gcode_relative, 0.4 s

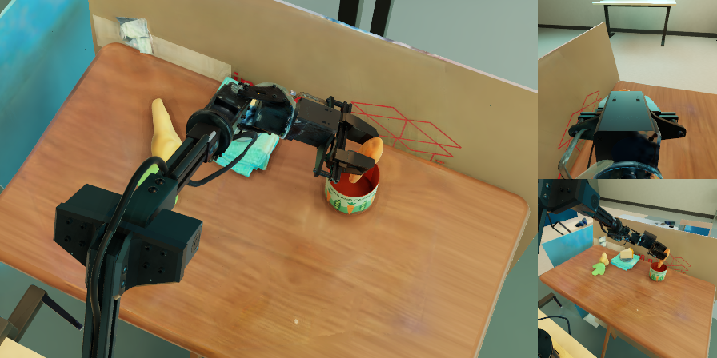R 428 -98 115, 24 -91 -33, -97 -25 -2, 25. Camera 20 -173 847, 40 19 -90, 43 -90 0

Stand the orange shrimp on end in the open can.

G91 G1 X2.0 Y0.7 Z-28.0 A-0.1 B-0.5 C-0.2 S0.0
